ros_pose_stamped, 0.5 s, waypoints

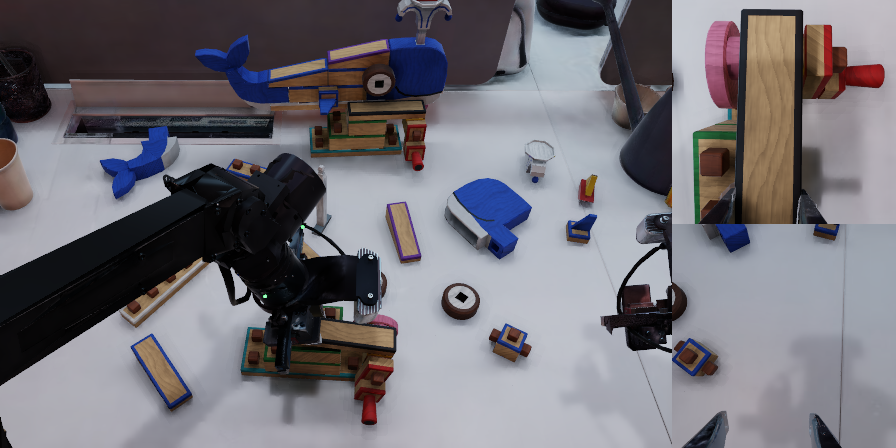R 342 -335 168, 57 6 -82, 11 -99 1, 40. L 349 22 112, 4 -36 -93, -100 5 -6, 31. Camera 6 2 707, 64 0 -77, 1 -100 1
right_pose: {position: {x: 0.3422, y: -0.3354, z: 0.1677}, orientation: {x: -0.952, y: -0.051, z: -0.302, w: 0.013}}
right_gripper: {position: 0.0397}
left_pose: {position: {x: 0.3492, y: 0.0220, z: 0.1122}, orientation: {x: 0.674, y: -0.716, z: 0.146, w: 0.109}}
left_gripper: {position: 0.0309}

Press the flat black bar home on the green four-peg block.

right_pose: {position: {x: 0.3423, y: -0.3352, z: 0.1677}, orientation: {x: -0.952, y: -0.052, z: -0.302, w: 0.014}}
right_gripper: {position: 0.0400}
left_pose: {position: {x: 0.3498, y: 0.0241, z: 0.1108}, orientation: {x: 0.670, y: -0.704, z: 0.170, w: 0.162}}
left_gripper: {position: 0.0181}
